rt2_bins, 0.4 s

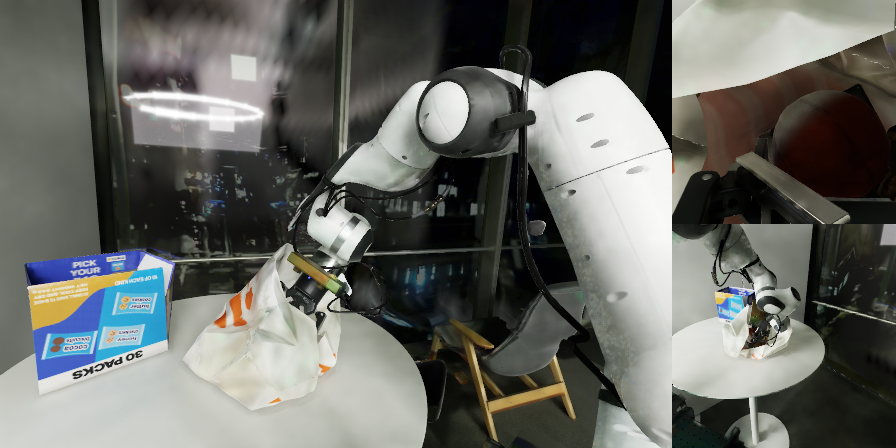R 612 97 79, 6 67 -74, 83 38 41, 87. Camera 1 459 452, 75 -65 -15, -65 -76 5

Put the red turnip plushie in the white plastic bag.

0 117 108 150 125 117 139 0
